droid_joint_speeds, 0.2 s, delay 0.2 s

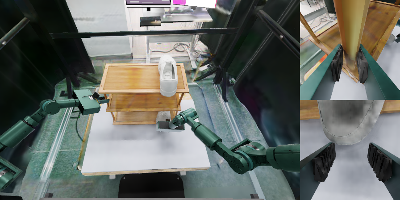R joints -73 101 82 -52 -8 54 30, 450 -92 67, 25 13 -96, 0 -99 -13, 49. L joints 68 68 -67 -77 -56 39 36, 562 271 260, 52 -65 -56, -79 -61 -3, 21. Torso joints 12. Base. Camera 61 0 954, 58 1 -81, 0 -100 -1

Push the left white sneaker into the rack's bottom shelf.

[-0.58, 0.00, -0.29, -1.17, -0.11, 0.70, 0.11, 0.38, 0.01, 0.00, 0.00, -0.03, -0.03, 0.01, 0.16, 0.55, 0.000, 0.000, 0.000, 0.00]
